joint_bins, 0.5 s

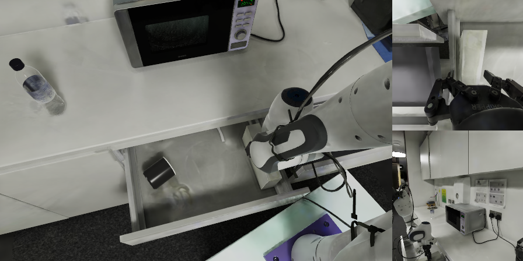R joints 3 2 -12 -164 5 165 1, 346 -67 296, -2 0 -100, 28 96 -1, 88. Camera 170 305 1118, 40 -23 -89, -50 -86 -1

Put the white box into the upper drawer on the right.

127 128 129 128 128 127 128 255
